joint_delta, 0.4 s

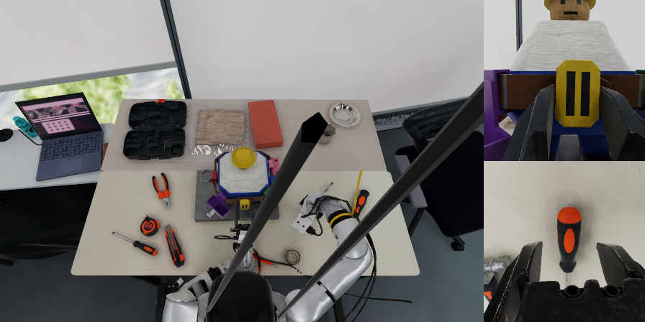R joints -92 -70 107 20 -8 -29 55, 319 -245 58, 16 -15 -98, 66 75 0, 46. L joints -23 6 -56 10 12 -17 66, 303 -12 154, 89 1 45, 2 -100 -3, 30. Camera -2 0 981, 49 -1 -87, -1 -100 0

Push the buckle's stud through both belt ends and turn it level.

R500500500500500500500499 L509586490365541715410470
